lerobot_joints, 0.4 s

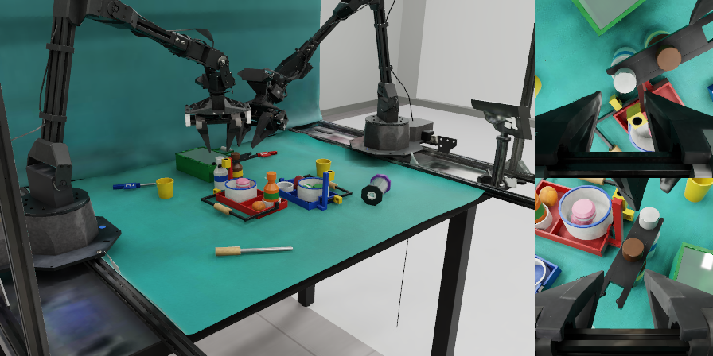R joints -35 10 36 -97 -44 57, 114 -50 105, -32 75 -58, 92 40 0, 35. L joints 10 15 7 7 62 -53, 99 47 114, 12 -8 -99, -50 -87 1, 36. Camera -876 703 463, 72 -60 -35, -64 -77 0
{"right_j1.pos": -34.7, "right_j2.pos": 10.3, "right_j3.pos": 36.1, "right_j4.pos": -96.7, "right_j5.pos": -44.2, "right_j6.pos": 56.7, "right_grip.pos": 53, "left_j1.pos": 10.2, "left_j2.pos": 15.3, "left_j3.pos": 7.4, "left_j4.pos": 7.0, "left_j5.pos": 61.5, "left_j6.pos": -52.9, "left_grip.pos": 55}

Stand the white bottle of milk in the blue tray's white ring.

{"right_j1.pos": -33.6, "right_j2.pos": 13.1, "right_j3.pos": 34.7, "right_j4.pos": -91.5, "right_j5.pos": -43.5, "right_j6.pos": 54.0, "right_grip.pos": 55, "left_j1.pos": 10.2, "left_j2.pos": 15.1, "left_j3.pos": 7.2, "left_j4.pos": 7.0, "left_j5.pos": 61.4, "left_j6.pos": -52.9, "left_grip.pos": 54}
